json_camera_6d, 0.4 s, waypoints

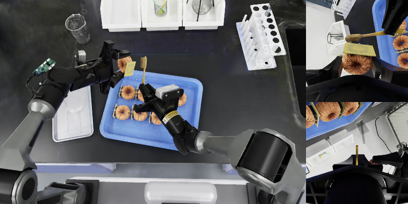R -24 -45 784, -54 -69 48, -79 22 -57, 4. L -89 -117 743, 63 -33 70, -18 82 55, 52. Camera 856, -7 -36 -93
{"right": {"position": [-0.024, -0.045, 0.784], "rotation": [-0.289, 0.690, 0.663, -0.787, 0.223, -0.575], "gripper": 0.004}, "left": {"position": [-0.089, -0.117, 0.743], "rotation": [0.755, 0.474, -0.454, -0.183, 0.817, 0.548], "gripper": 0.052}}

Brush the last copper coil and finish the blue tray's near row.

{"right": {"position": [-0.024, -0.045, 0.785], "rotation": [-0.289, 0.690, 0.663, -0.787, 0.223, -0.575], "gripper": 0.000}, "left": {"position": [-0.087, -0.127, 0.737], "rotation": [0.757, 0.458, -0.465, -0.143, 0.812, 0.566], "gripper": 0.012}}
